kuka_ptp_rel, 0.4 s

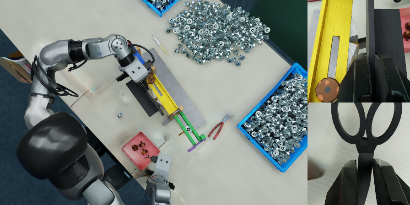R joints -4 -90 11 -40 95 59 -23, 146 -238 44, 20 -2 -98, 48 -87 11, 11. L joints -102 58 -70 12 -59 29 -69, 301 14 224, -11 -78 -62, -99 13 1, 5. Camera 201 -133 1013, 11 12 -99, 72 -69 0

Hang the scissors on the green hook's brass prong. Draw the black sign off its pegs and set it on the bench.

R: PTP_REL {A1 10.03, A2 2.16, A3 -5.75, A4 -4.29, A5 -5.45, A6 -9.44, A7 -5.18}
R: GRIP(0.0)
L: PTP_REL {A1 11.55, A2 16.10, A3 0.72, A4 -15.22, A5 -3.45, A6 -4.82, A7 8.64}
L: GRIP(0.0)
